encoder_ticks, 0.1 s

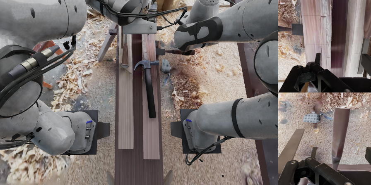R joints -7 3 17 -152 -2 155 -77, 418 -259 72, -1 -1 -100, -100 4 0, 89. L joints -39 7 2 -126 0 135 -37, 444 -10 184, 4 -3 -100, 2 100 -3, 79. Camera -11 -13 888, 21 1 -98, -1 -100 -1
1968,2082,2236,320,2022,3808,1169,89,1601,2126,2070,617,2045,3587,1626,79

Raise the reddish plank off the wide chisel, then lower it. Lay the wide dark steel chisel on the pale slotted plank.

1968,2082,2236,320,2022,3808,1169,89,1601,2219,2071,741,2046,3530,1614,84
